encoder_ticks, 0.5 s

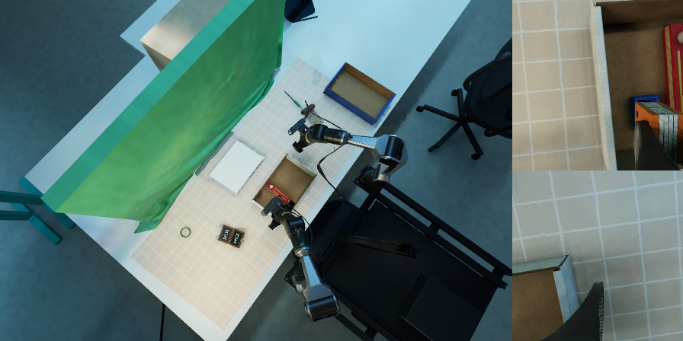R joints 20 105 -81 -10 61 29, 385 -197 120, 22 -8 -97, -11 -99 5, 80. L joints -39 80 -56 10 50 -38, 276 141 141, 34 -9 -94, -5 -100 7, 19. Camera 319 238 1218, 13 -16 -98, -78 -63 0
2271,3239,1124,1940,2740,2378,80,1607,2963,1406,2167,2618,1616,19

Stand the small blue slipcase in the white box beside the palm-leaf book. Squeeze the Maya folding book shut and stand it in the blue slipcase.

2104,3267,1094,1991,2714,2229,93,1508,3071,1441,2243,2569,1415,0
